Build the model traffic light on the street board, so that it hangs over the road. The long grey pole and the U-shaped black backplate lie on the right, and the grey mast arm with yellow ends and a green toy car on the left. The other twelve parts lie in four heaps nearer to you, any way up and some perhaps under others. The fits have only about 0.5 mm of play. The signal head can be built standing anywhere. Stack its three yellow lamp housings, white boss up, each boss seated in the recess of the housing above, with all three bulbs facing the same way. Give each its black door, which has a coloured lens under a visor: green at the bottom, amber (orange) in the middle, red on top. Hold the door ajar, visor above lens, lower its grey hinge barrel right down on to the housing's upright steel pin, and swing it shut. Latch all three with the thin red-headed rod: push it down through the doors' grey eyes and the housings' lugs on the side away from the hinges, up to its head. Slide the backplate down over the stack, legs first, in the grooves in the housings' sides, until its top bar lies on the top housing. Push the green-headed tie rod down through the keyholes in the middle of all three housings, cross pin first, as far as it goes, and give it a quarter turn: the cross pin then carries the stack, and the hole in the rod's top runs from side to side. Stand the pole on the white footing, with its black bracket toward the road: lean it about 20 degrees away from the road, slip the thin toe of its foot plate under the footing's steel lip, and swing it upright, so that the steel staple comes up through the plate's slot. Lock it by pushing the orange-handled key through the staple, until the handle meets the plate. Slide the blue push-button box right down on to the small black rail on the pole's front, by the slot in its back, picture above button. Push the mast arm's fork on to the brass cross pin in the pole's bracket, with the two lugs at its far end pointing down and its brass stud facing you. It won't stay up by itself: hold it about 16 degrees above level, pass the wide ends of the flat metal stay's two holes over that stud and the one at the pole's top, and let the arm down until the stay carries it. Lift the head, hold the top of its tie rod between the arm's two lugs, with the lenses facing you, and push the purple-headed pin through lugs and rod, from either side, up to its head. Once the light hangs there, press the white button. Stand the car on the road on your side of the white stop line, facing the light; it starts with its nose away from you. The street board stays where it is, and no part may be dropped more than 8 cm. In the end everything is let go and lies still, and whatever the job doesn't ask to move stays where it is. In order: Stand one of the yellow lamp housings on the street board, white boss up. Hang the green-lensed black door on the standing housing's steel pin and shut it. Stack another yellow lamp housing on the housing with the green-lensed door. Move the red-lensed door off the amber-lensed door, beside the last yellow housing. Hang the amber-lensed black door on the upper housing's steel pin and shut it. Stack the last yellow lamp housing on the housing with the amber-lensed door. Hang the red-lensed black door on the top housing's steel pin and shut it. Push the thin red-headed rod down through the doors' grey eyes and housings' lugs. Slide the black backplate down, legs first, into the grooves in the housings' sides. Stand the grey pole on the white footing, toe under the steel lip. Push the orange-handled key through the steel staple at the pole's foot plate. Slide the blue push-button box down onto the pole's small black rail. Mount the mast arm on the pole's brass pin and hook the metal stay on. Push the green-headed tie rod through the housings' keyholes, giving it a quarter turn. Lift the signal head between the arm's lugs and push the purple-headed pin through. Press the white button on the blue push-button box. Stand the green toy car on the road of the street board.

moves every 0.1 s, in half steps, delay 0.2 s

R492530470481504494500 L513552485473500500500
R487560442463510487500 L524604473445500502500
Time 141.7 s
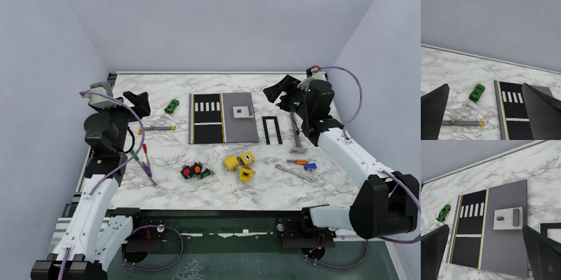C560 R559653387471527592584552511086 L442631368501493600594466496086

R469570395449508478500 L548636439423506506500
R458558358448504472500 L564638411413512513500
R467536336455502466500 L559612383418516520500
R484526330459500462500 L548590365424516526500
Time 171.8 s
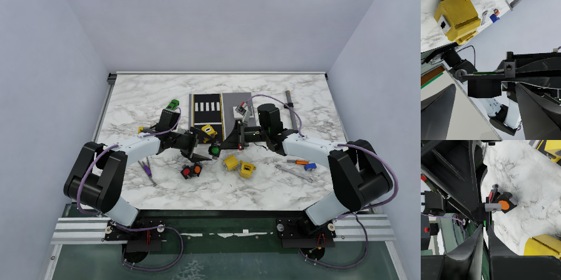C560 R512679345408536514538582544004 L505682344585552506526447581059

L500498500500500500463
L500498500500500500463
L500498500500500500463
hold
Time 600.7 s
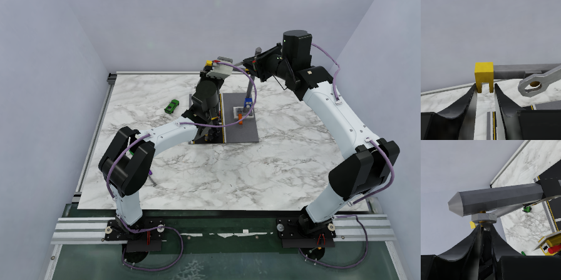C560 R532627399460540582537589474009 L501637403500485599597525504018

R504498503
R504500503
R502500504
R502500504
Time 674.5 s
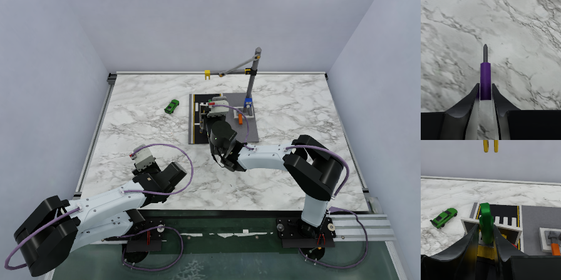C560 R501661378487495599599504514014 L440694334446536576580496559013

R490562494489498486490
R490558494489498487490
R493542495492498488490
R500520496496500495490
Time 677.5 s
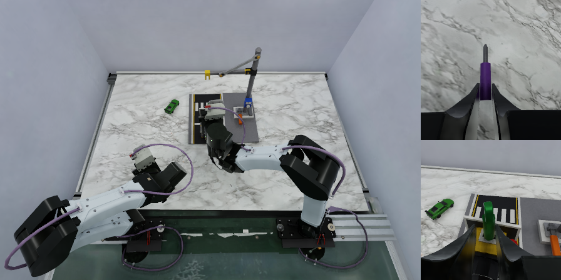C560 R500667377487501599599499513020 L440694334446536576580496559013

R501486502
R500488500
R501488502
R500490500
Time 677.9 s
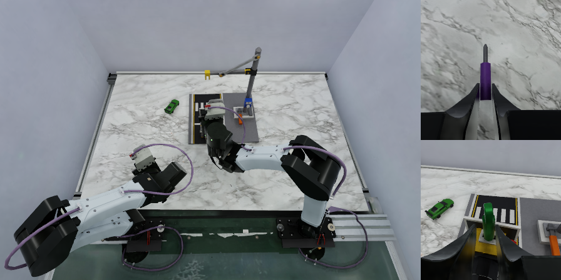C560 R500666377487501599599498513020 L440694334446536576580496559013

R500492500
hold
hold
hold
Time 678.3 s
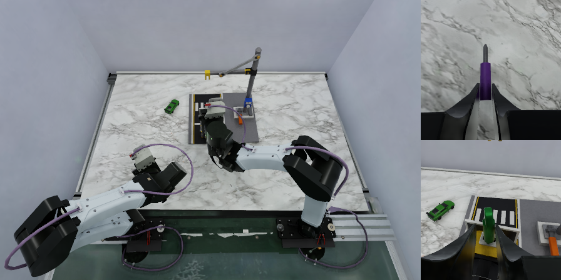C560 R500664377487500599599499513020 L440694334446536576580496559013

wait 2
R501500502
R501500502499498498500
R499498503499494498500
R501498502499492498500
R502496504502490499500
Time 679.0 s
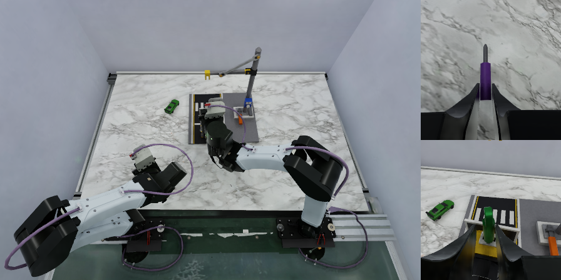C560 R500665377487501599599498513020 L440694334446536576580496559013

R502498504502488499500
R501504502500486500500
R504506503499484498500
R505510502499484498500
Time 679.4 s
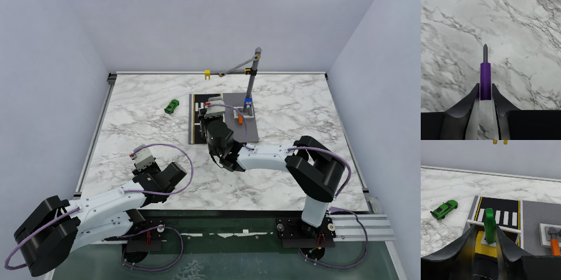C560 R498663377482500598598499518020 L440694334446536576580496559013

R507516501498484496500
R506524499498484496500
R505526497498484496500
R505526497498486496500
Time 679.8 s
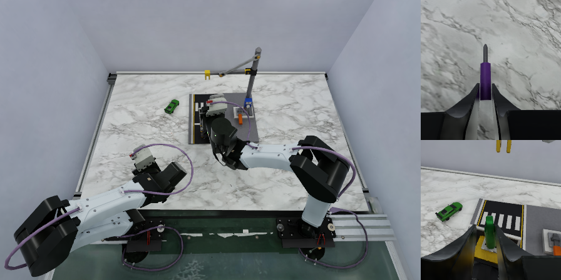C560 R499661377477500597597500523020 L440694334446536576580496559013

R505526497498486496500
R505524496498488496500
R505524496498492496500
R505524496499494498500
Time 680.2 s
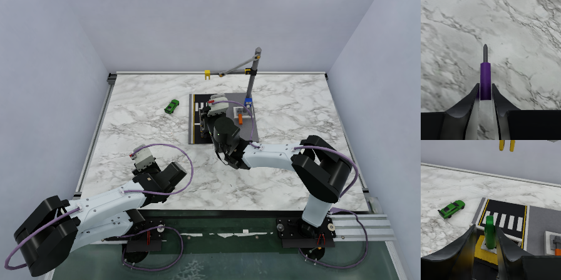C560 R499662378472500596596499528020 L440694334446536576580496559013

R505524496
R505524496
R505522497
R504514498
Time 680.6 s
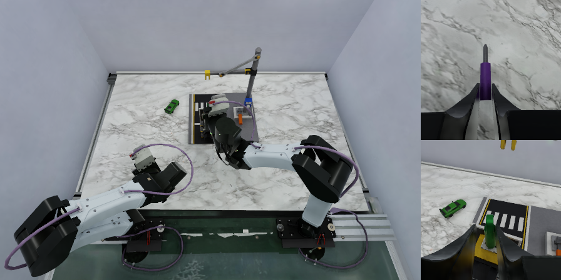C560 R499663377471500596596499529020 L440694334446536576580496559013

R503506501
R504504503
R504502503
R504502503
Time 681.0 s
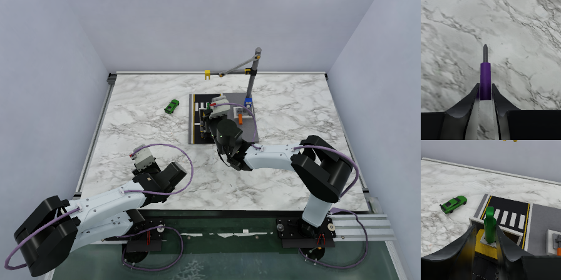C560 R499665377469501595595499531020 L440694334446536576580496559013

R503504501
R503502501
R503504501
R503502501
hold
R503502501
R501502502
R502504504
R503504505
R503504505
R503506507
R503506505
R502506504
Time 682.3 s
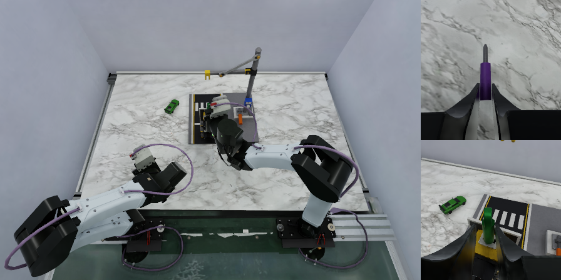C560 R500665377470500595595499530020 L440694334446536576580496559013

R498506501
R497506499
R497506499
R497506499
R497506499
R497506499
R497506499
R497506499
R497506499
R497506499
R498506501
R497506499
R498504501
hold
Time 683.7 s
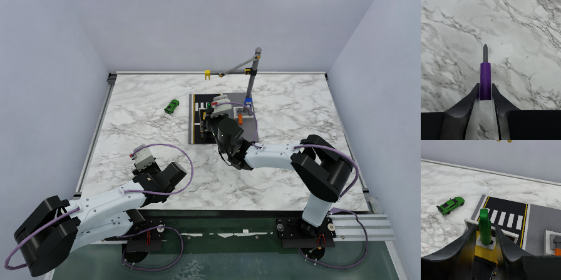C560 R500665378470500595595499530020 L440694334446536576580496559013

hold
R497502499499500498479
R498502501499500498479
R500502500499500498486
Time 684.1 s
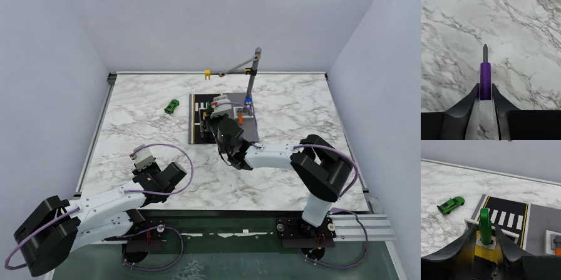C560 R500665378470500595595499530014 L440694334446536576580496559013

R503502501499502498487
R501502502499500498487
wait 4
R500504500
R500506500
R500506500499502498490
R502508499499504498490
R502510499499508498490
R503510501499512498490
R504510503499518498490
R506510504499522498490
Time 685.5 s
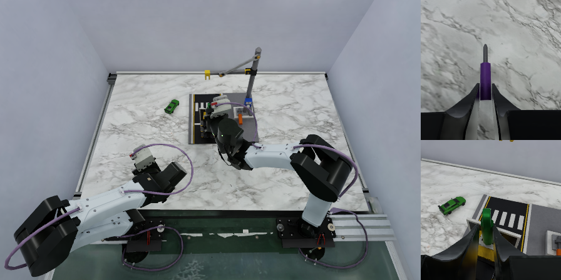C560 R500665378470500595595500530014 L440694334446536576580496559013

R506510504498524496490
R506510504498524496490
R505510502498524496490
R505510502498524496490
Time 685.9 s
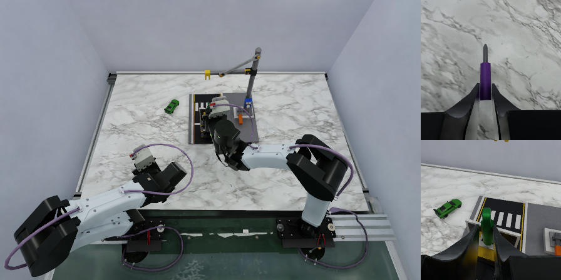C560 R500665378478499597597500522014 L440694334446536576580496559013

R507510501498522496490
R507510501496522497490
R507510501496522497490
R507510501496524495490
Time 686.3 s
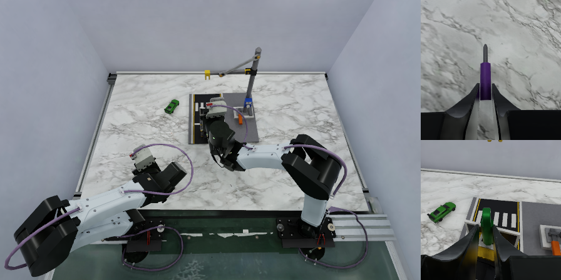C560 R500665378486499599599500514014 L440694334446536576580496559013

R506510499496524495490
R506510499496524495490
R508510498498524496490
R508508498498524496490
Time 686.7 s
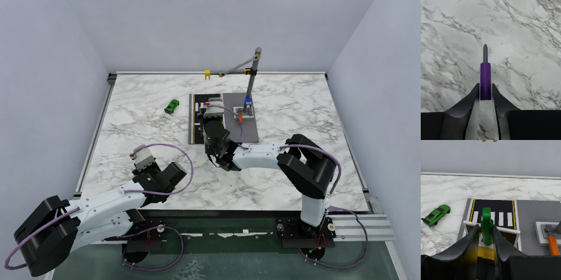C560 R500665379495499600600500505014 L440694334446536576580496559013

R508508498498522496490
R508506498496520495490
R508506498496516495490
R508504498496514495490
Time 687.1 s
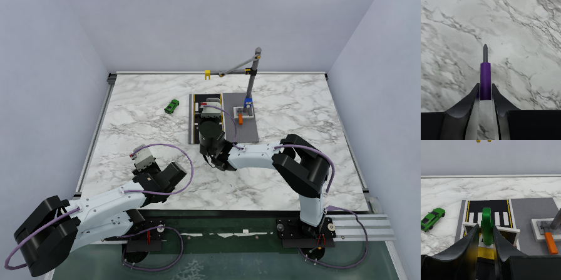C560 R500665379502499600600500498014 L440694334446536576580496559013

R508504498498512496490
R507504497498510496490
R507504497498510496490
R507504497498508496490
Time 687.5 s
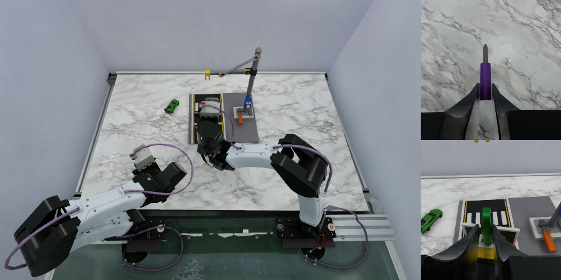C560 R500665379505499600600500495014 L440694334446536576580496559013

R507504497498508496490
R507504497498506496490
R504504500
R503504501
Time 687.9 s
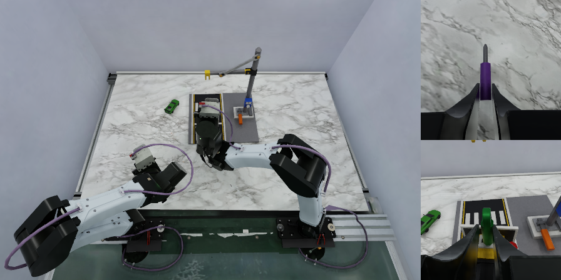C560 R500665379508499600600500492014 L440694334446536576580496559013

R503504501
R503504501
R503504501
R503504501
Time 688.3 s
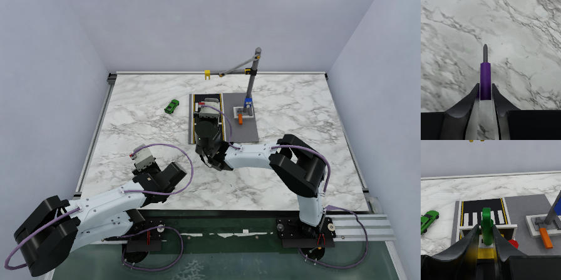C560 R500665379509499600600499491013 L440694334446536576580496559013

R502504499
R500504500
R500504500
R500504500
R500504500
R499498498 L524508508475522499490
R498490501498498496490 L546516518448544499490
R496482511498496496490 L573494545437570490490
R495470522499494498490 L592468571439590481490
R492466537500490500490 L597440591458606478490
R491466551501486502490 L599424599477616476490
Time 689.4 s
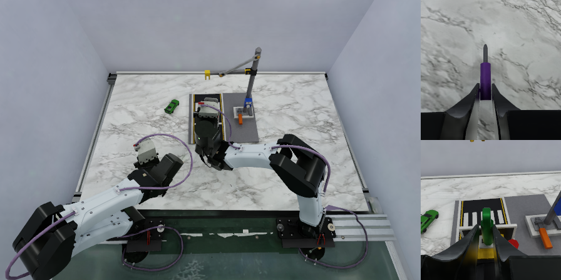C560 R500665379508500600600497492013 L444694339460556572589506545013

R490466563503486505490 L594416601501622484490
R488464566504486509490 L591408605521624488490
R480464565506484513490 L585400601543620497490
R477464562507482514490 L578394600557614503490
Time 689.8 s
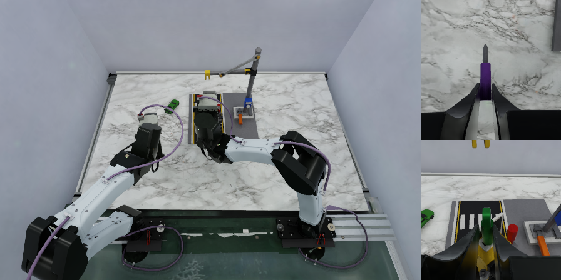C560 R501665386507503600599492493014 L452683353498566575600499503013

R470464561509480518490 L573384596575608508490
R464464560510478522490 L566376595585602514490
R458462551511476523490 L562378586595594521490
R459462544511476523490 L558378578601588524490
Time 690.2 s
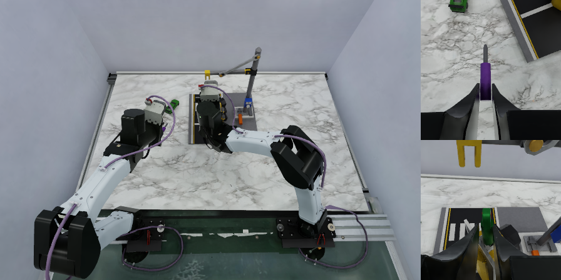C560 R504665396508505600599488493014 L457675365532551580592505460013

R464460535512480525490 L556380569605582529490
R467458532513482527490 L551388560609576532490
R471458527511484528490 L548400548609568536490
R473458522511486528490 L545410538610564540490
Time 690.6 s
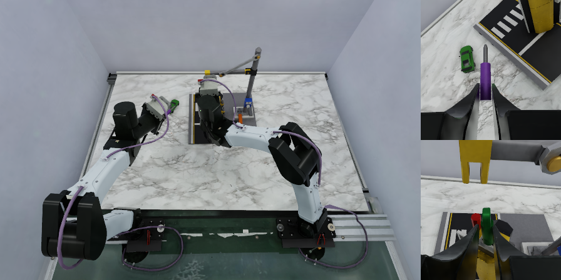C560 R502665400504505600599487497014 L462664376555525580572535440013

R475458517511488528490 L543420528610558542490
R477458516514490529490 L538428524610554542490
R477458516514490529490 L538434519609550545490
R478458515514490529490 L536432518609546545490
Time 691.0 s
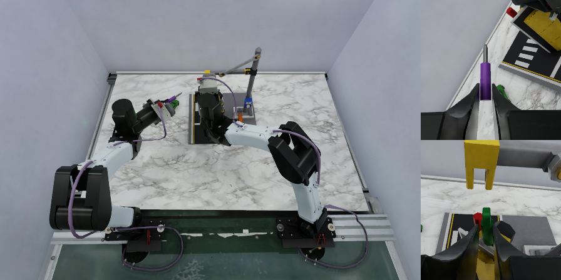C560 R502665400502506600599486499014 L467659384571505570548570447013

R477458513514490529490 L535428521611544546490
R479460508513492527490 L533426522613542545490
R479460503511494523490 L531438523609538545490
R482462500511494517490 L527452523601534544490
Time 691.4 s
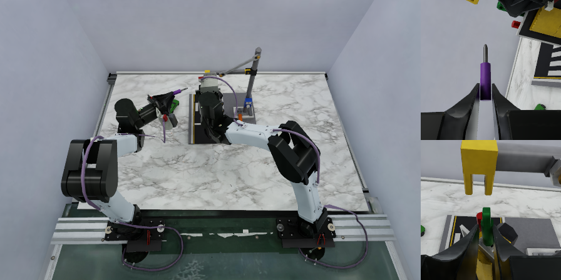C560 R501665402500505600600491500014 L470656391583493555524594475013

R488464497509496514490 L528460526588526539490
R495466498509500509490 L529468533577520534490
R502466499507502505490 L543476519548516521490
R507466501508504503490 L560484504524514508490
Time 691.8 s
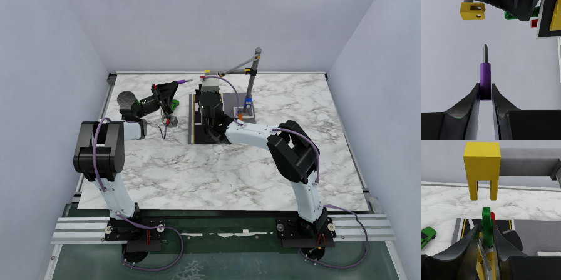C560 R499664403496504600600497504014 L474652398590489542506599513013

R507468501508504503490 L551494491508512503490
R507468501508504503490 L540498487504510503490
R507472501505504502490 L515498495
R506478499
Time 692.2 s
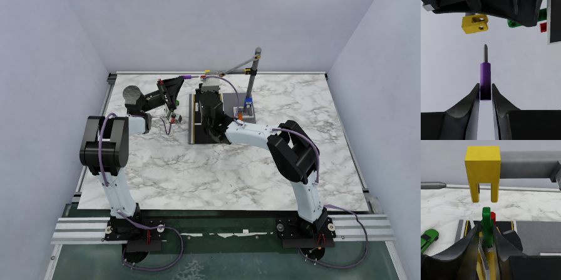C560 R499663403496502600600499504014 L481650399593489536503598522013

R506482499
R506484499 L502496499
R506486499 L502496499
R504486498 L502496499
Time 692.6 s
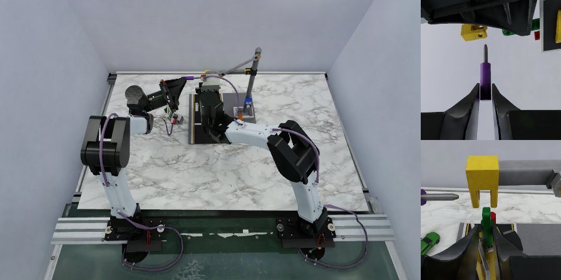C560 R499662403497501600600498503014 L481651399593489536503598522013

R504488498 L501496497
R503490496
R501490497
R501490497
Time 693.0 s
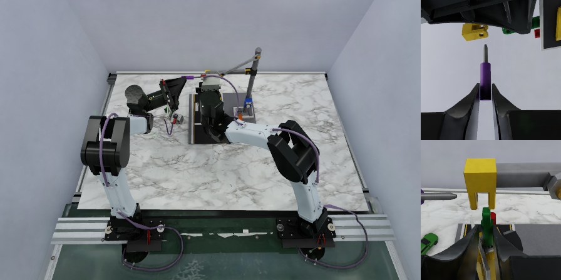C560 R499662403498501600600498502014 L481650399593489536502597523013

R501490497
R501490497
R501492497
R501494497
hold
R500506500
R498510501
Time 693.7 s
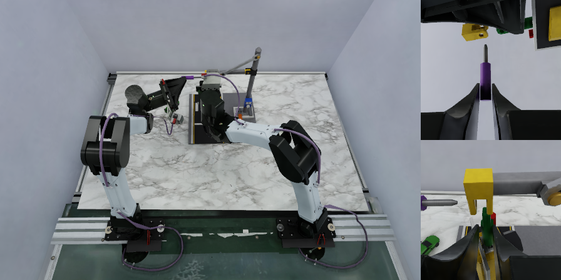C560 R499659403498500600600499502014 L481650399593489535502597523013

R498510501
R498508501
R498508501
R498506501
